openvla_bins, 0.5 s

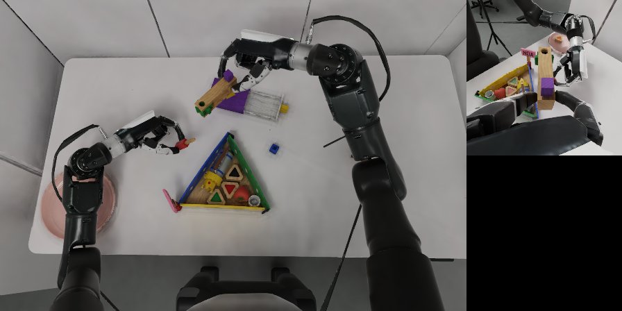R -8 -149 675, -56 69 45, -70 -69 19, 20, tips -11 132 169, -8 176 167, -14 119 104, -35 126 109, -55 129 107. L -139 -26 831, 79 50 34, 41 -86 32, 14, tips 2 132 172, 0 169 169, 10 120 106, 31 124 110, 49 127 105. Camera 849, -3 -32 -95

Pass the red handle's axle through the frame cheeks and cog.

127 128 127 127 126 128 0 128 128 128 128 128 128 128 128 128 128 128 128 128 128 128 166 119 121 108 190 119 0 128 128 128 128 128 128 128 128 128 128 128 128 128 128 128
